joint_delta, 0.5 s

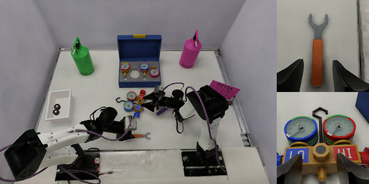R joints 24 113 29 77 -50 -6, 302 -28 64, 26 96 -7, 96 -27 0, 43. L joints -51 64 21 4 33 23, 118 37 66, 0 -86 -50, -100 -1 1, 35. Camera -173 20 939, 52 -1 -85, -2 -100 0

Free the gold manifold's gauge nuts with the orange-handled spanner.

R518556529543516505499 L500500500500500500499
